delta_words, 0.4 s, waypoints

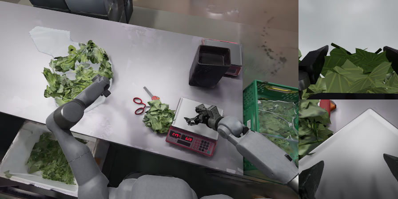R 248 914 346, -35 79 50, 82 0 57, 88. L -423 1049 614, -47 79 40, -65 0 -76, 80. Camera 1076, 0 90 44, 100 0 0

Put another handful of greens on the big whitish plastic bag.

R right 2 tipaway 0 open 1 L left 50 up 1 away 40 tipaway 0 close 1
